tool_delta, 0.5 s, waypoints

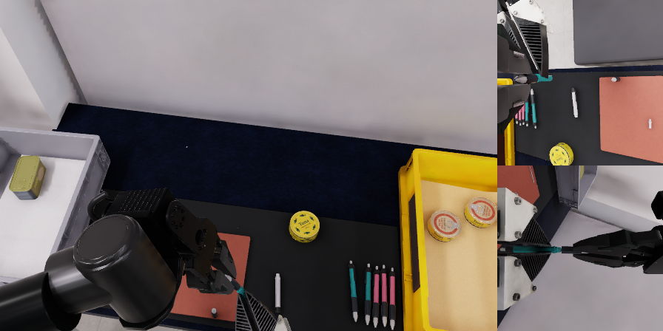R -4 783 234, -35 3 94, 87 -35 34, 10. L -32 725 249, 38 92 -5, 17 -2 99, 13. Camera 1001, 0 83 55, 100 0 0

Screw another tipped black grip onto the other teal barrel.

R499500500500500500490 L499499509500500500487
